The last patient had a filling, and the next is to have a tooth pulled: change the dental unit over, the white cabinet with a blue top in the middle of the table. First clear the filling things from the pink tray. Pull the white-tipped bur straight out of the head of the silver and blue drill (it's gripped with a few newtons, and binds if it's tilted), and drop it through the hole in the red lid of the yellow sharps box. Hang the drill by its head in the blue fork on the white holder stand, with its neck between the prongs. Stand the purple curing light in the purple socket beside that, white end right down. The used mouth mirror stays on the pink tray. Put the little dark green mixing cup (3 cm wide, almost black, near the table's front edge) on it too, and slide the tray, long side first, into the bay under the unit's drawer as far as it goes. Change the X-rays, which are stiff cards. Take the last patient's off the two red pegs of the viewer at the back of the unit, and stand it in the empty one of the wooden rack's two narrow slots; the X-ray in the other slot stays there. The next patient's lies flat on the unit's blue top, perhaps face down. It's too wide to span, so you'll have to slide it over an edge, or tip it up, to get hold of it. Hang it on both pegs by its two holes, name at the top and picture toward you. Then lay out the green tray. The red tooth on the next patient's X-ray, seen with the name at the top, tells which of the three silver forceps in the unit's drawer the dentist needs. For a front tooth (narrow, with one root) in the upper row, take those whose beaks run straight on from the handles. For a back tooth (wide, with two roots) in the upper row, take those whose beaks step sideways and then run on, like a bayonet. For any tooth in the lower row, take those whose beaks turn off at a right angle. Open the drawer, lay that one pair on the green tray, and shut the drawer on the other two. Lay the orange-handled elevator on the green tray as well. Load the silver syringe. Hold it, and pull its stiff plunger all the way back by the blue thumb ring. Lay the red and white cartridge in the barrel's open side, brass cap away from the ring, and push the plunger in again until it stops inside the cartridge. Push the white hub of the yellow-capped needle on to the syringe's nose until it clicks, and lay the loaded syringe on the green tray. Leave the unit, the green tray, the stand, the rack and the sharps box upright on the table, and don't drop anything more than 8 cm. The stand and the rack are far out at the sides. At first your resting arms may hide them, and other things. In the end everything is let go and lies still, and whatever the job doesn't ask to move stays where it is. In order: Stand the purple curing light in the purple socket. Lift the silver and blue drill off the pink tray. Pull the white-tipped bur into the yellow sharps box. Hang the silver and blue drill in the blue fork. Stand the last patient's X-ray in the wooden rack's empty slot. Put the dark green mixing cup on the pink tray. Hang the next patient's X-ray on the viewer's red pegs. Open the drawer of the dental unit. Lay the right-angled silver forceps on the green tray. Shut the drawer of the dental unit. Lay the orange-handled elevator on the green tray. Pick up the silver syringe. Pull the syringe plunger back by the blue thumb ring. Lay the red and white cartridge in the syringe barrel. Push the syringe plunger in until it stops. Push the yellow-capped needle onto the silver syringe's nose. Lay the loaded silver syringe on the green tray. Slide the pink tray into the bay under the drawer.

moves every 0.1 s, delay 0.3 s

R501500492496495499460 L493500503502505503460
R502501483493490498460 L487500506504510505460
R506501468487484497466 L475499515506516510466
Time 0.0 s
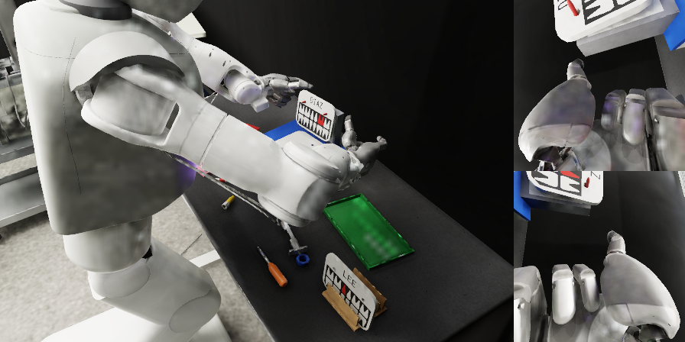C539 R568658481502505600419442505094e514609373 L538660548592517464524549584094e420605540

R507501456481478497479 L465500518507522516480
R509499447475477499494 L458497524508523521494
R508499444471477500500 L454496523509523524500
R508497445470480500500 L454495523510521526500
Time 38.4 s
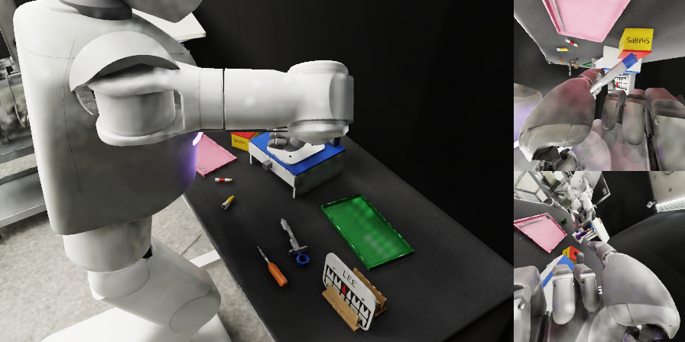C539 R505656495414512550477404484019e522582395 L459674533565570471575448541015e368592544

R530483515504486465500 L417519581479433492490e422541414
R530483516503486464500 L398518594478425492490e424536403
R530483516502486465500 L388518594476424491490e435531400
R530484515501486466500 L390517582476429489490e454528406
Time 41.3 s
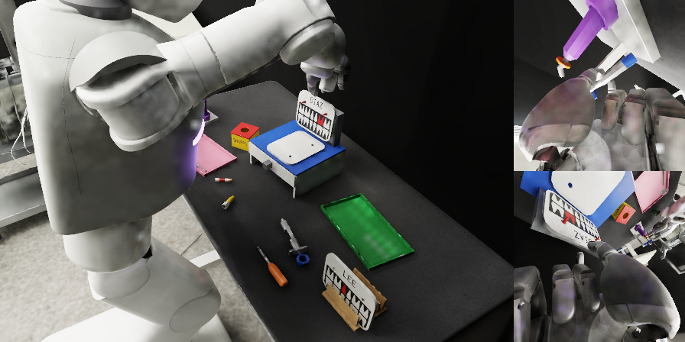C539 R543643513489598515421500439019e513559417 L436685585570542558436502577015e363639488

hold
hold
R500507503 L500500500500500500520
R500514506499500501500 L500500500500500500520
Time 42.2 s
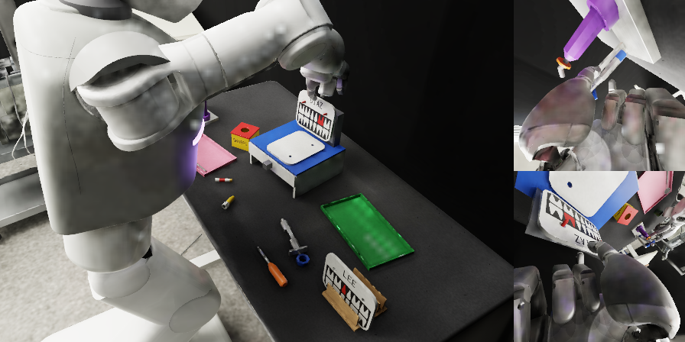C539 R543649515488598515420499440019e513563420 L436684585570542558436502577030e364639486

R499502500e504508495 L483491488
R501501499499501500479 L485493490e494496480
R500501500499500500479 L489496493e499498482
L494498496
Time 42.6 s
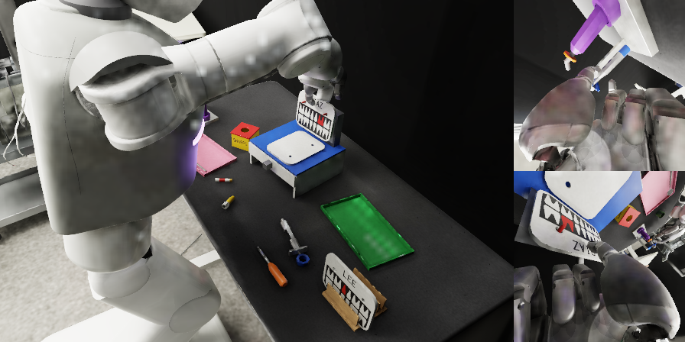C539 R542653516488598515421499439019e514567421 L432682581571541558436502577030e362639480

L497500500
L499500501
hold
hold
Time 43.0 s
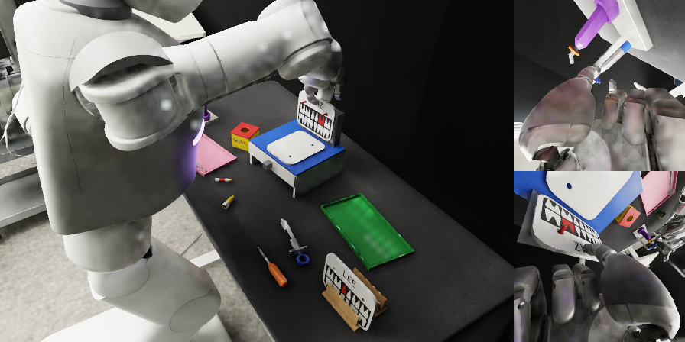C539 R542653516488598514420499440005e514568420 L429680578570541558436503577030e360637475

hold
hold
hold
hold
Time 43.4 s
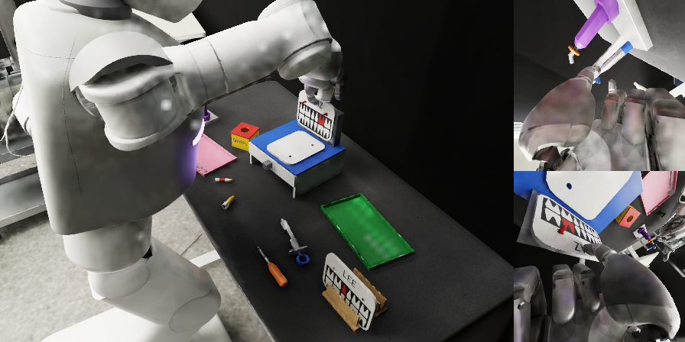C539 R542653516488598514420499439005e514568420 L429680578570542558436502577030e360637475

hold
hold
hold
hold
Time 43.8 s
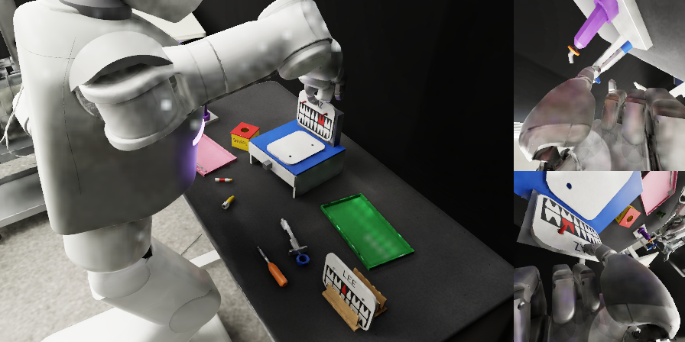C539 R542653516488598514420499439005e514568420 L429680578570542558436502577030e360637475

hold
hold
hold
hold
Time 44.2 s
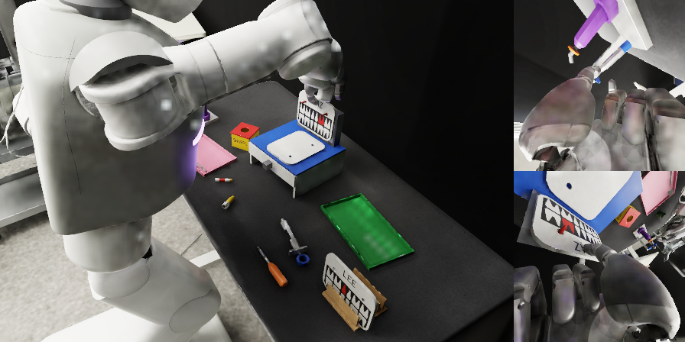C539 R542653516488598514420499439005e514568420 L429680578570542558436502577030e360637475

hold
hold
hold
hold
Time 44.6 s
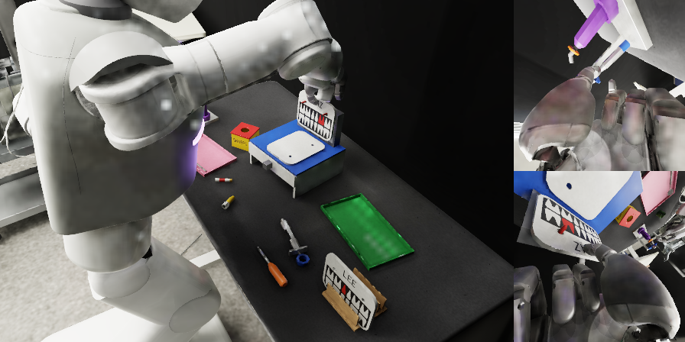C539 R542653516488598514420499439005e514568420 L429680578570542558436502577030e360637475

hold
hold
hold
hold
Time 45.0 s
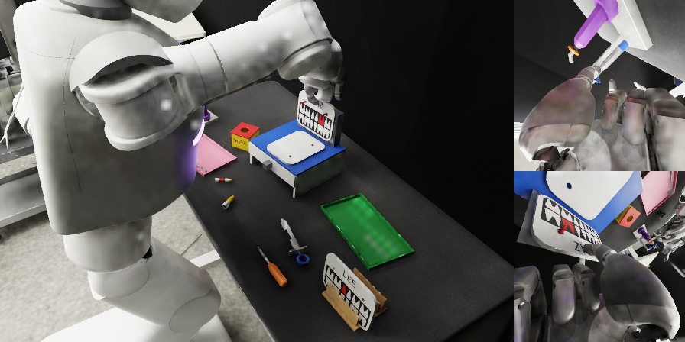C539 R542653516488598514420499439005e514568420 L429680578570542558436502577030e360637475

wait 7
R494498495 L499500498501503503514
R489497491 L499501496501505505514
R486496484 L499502494502509507507
R485494477500500502498 L498503492503513510500
R498491461500498504498 L497503490504517513500
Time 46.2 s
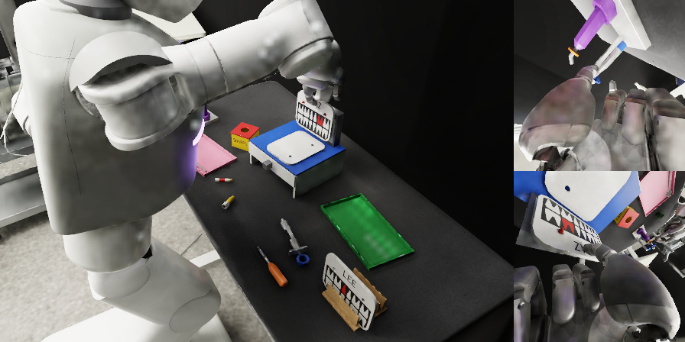C539 R540653514488598514421499439005e514566418 L428680578571543556438500578040e359636475

R509489447499497505498 L497503488505519515500
R515494442500497504498 L497504487505522517500
R516499440501497503498 L498505486505526519500
R515502439 L499504487505527519500
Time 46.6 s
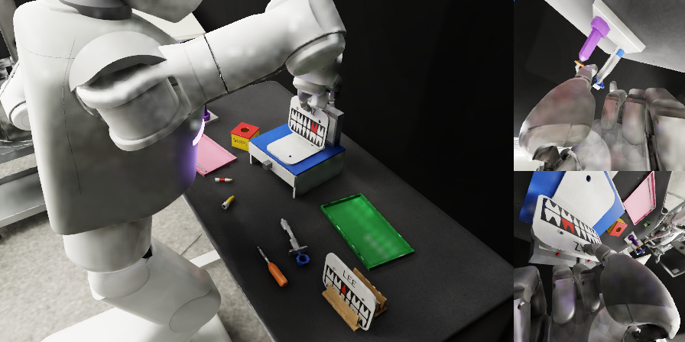C539 R536651500483598512423494437005e517560407 L428682574573553543458487590043e351631479

R515503440502500501498 L499504487505526518500
R515505440e497503449 L500504487504527517500
R514507439e494505451 L500504487504527518500
R513508439 L500504488504527518500
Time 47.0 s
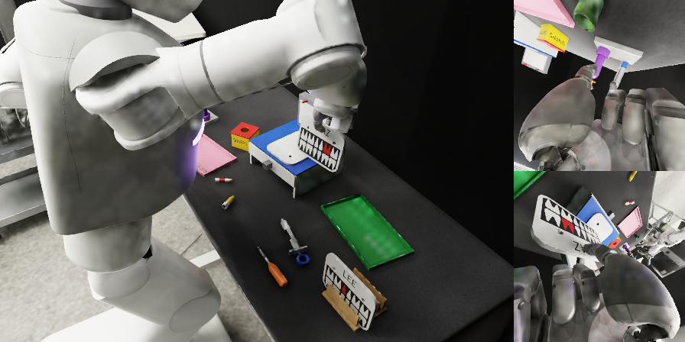C539 R542651473479597512426492434005e519556386 L427684567568571519500473596043e342620490

R513507441501501499498 L500504487503528517500e499470541
R513507441502503498498 L500504488502527517500e504472541
R513507440502503498498 L500505488502526517500
R512508440502504497498 L500504489502523514500
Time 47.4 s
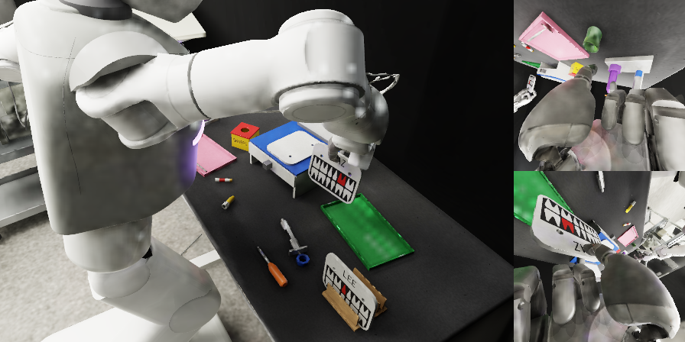C539 R548655446479597512426492434005e516558365 L427686561550587498547475585043e338609504

R512508441502505496498 L500504490501521513500
R511507441502505496498 L500505492502518512500
R511507441502505495498 L499505493502515510500
R510508447503506495498 L499504494501512508500
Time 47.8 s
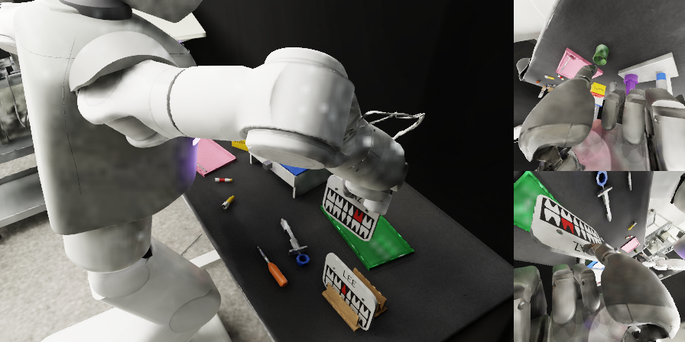C539 R553659419483598515422496437005e508561347 L427688556525596486579488560043e341599519

R510508453503506495498 L500503496501510507500e513486519
R508505467502505496498e502487506 L500503497501508505500e512486517
R505504478501504497498e507486510 L500502498501506504500
R502503488 L500500499501503502500
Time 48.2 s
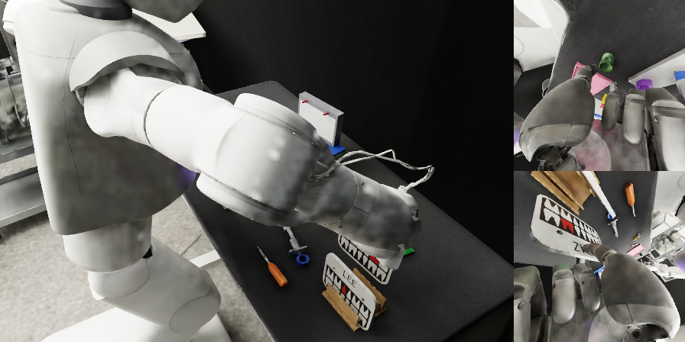C539 R558664393491598518418503444005e498566335 L426690553508599485591500542043e346595527

R501500498
hold
hold
hold
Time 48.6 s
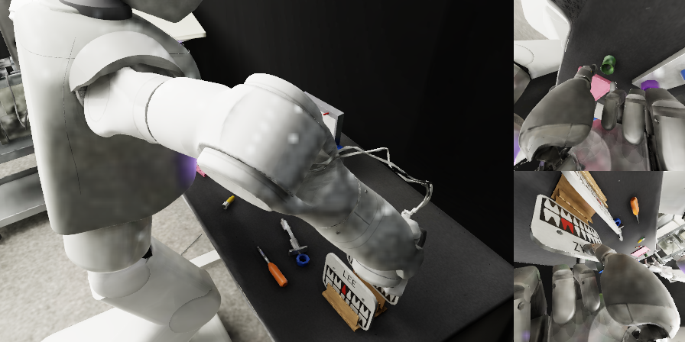C539 R559666385495598519415506447005e499562337 L426691552502599486594504535043e349591532

hold
hold
hold
hold
hold
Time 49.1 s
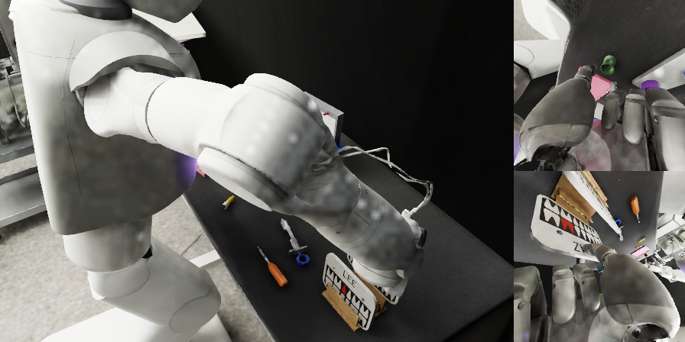C539 R559666385495598519415506447005e499562337 L426691552502599486594504535043e349591532

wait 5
R500507503499501502498
R500514505498501505498
R498520501499501504498e509512506
R498523499e510511507
R496525496
R500500500500500500498
R500500500500500500498
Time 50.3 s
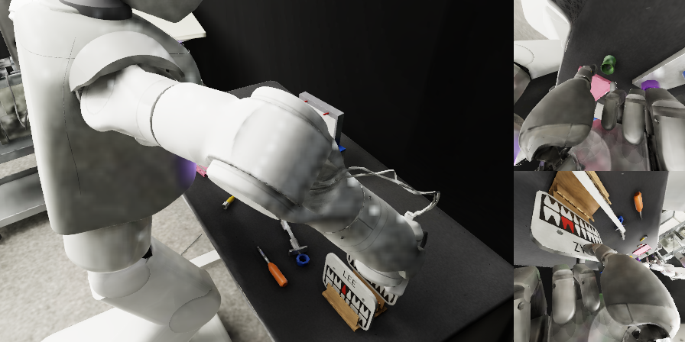C539 R561668388493598521414505448005e501567337 L426691552502599486594503535043e349591532

R508500507
R496508497
hold
Re508490509
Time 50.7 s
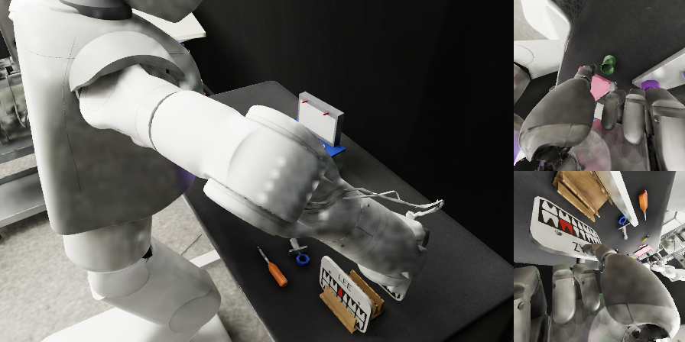C539 R562671389494598521415506448005e500571336 L426691552502599486594503535043e349591532

Re508490509
hold
hold
hold
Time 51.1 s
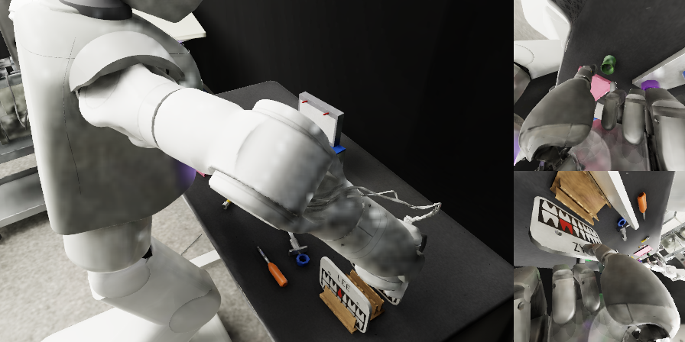C539 R562672388494598521415505448005e502570337 L426691552502599486594503535043e349591532

hold
hold
hold
hold
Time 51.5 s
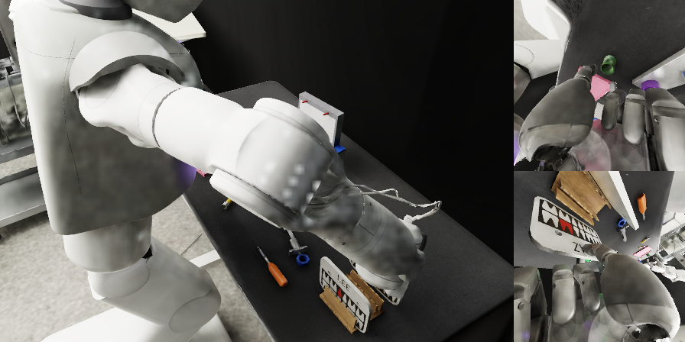C539 R562672388494598520415505448005e502570337 L426691552502599486594503535043e349591532

hold
R497492497
R495484495
R497482497
R497483497e506472515
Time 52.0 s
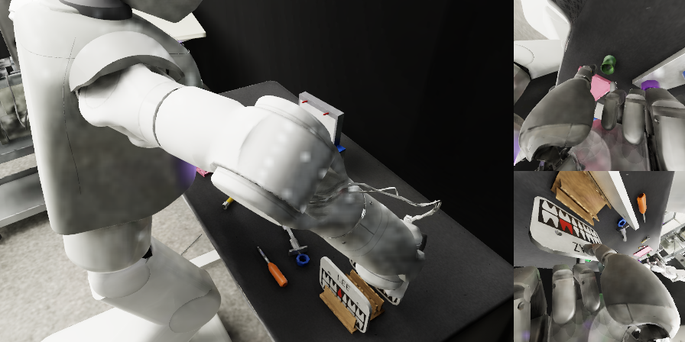C539 R561671388493598520415505448005e502568338 L426691552502599486594503535043e349591532

R499490499e507480514
R500498500
hold
hold
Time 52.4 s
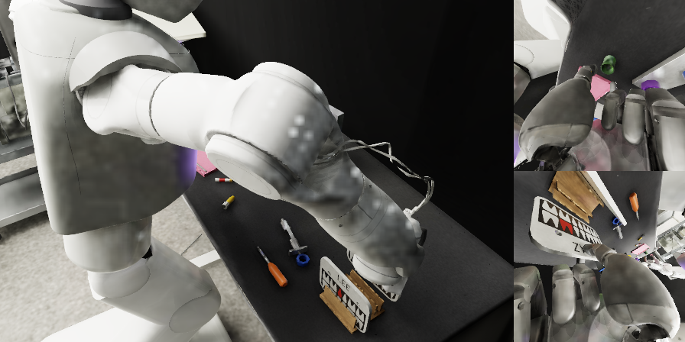C539 R559665386494598520415505448005e501561339 L426691552502599486594503535043e349591532

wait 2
R497505497499502503498
R494509494498503506498
R496513496499502504498e509502509
R498516499e510507509
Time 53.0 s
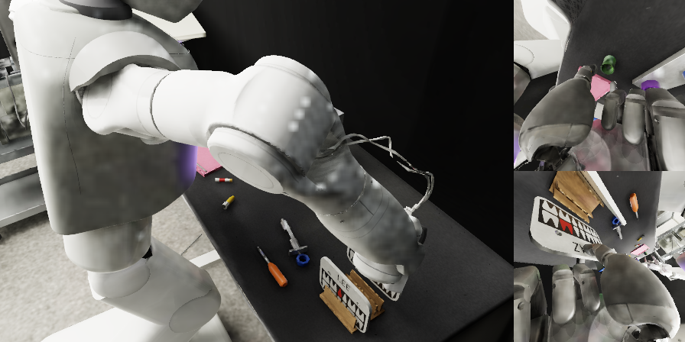C539 R559665386493598520415504448005e502560340 L426691552502599486594503535043e349591532

R498518499
R499518500
R500517500
R499515499
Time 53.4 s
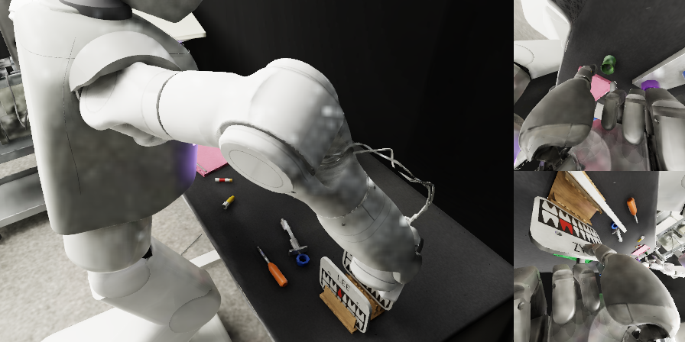C539 R558671385489598519413500450005e504562342 L426691552502599486594503535043e349591532

R499508499
R500502499
hold
hold
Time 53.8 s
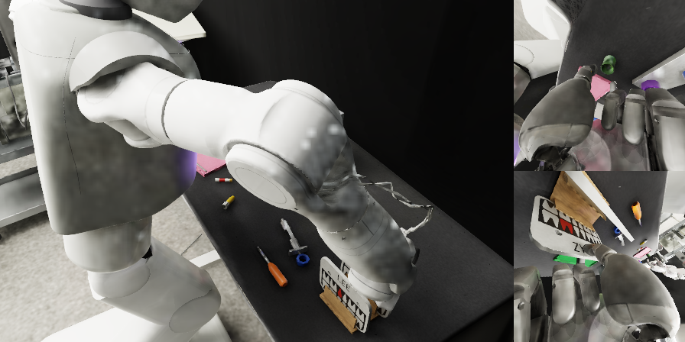C539 R558677385489598519413500450005e506567342 L426691552502599486594503535043e349591532

hold
L500507500
L501514499
L503515501
L502516501
L502514500
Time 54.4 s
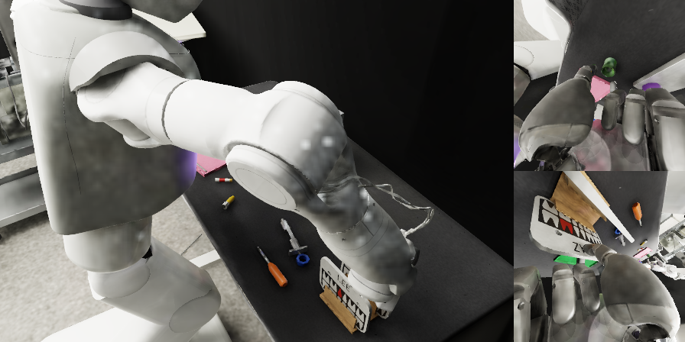C539 R558678385489598519413500450005e506568342 L426693551501599485594504535043e350592532

L502512500e505509501
L502506500e505503503
L502500502
L500500501500500499460
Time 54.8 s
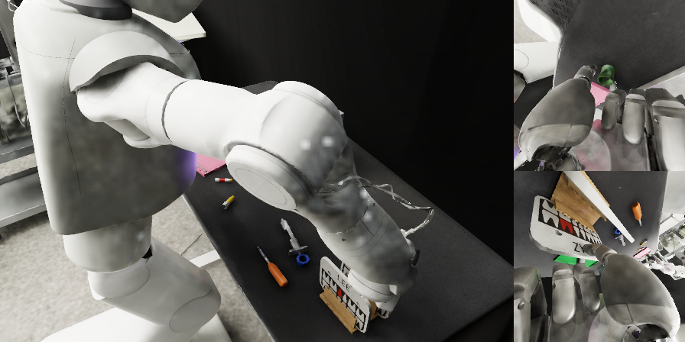C539 R558678385489598519413500450005e506568342 L426700551501599486594504535043e352597532

L500500500500500499460
L500500500500500500478
L500500500500500500478
L500500500500500500478
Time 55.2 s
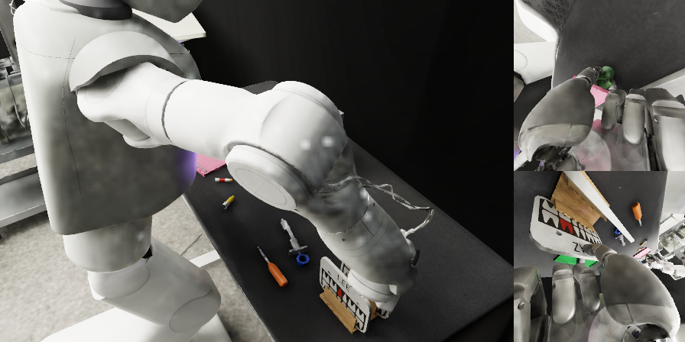C539 R558677385489598519413500450005e506568342 L426701552503599486594503535026e353597533

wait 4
R500500500500500500520 L501489499
R500500500500500500520 L502478499
R500500500500500500512 L516480486499505501490
L530483473498509502490
R501488498 L539486470498505499490
